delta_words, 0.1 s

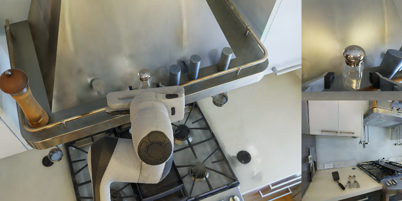R -24 708 483, -10 51 86, 99 0 11, 66. Camera 1566, -1 85 53, 100 1 0

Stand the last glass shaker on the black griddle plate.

R right 1 up 5 away 13 tipaway 1 open 2
